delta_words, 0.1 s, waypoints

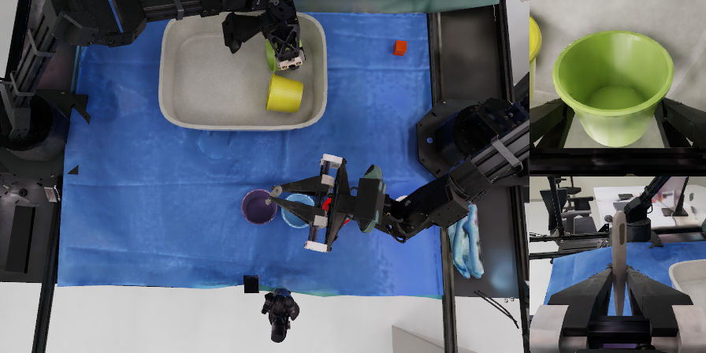R 22 652 112, -98 1 20, 20 -1 98, 10. L 64 855 476, 25 97 -5, -17 9 98, 68. Camera 896, 0 98 21, 100 0 0

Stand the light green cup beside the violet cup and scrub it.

R right 0 tipaway 0 close 10 L right 3 down 4 near 2 tipaway 0 open 1
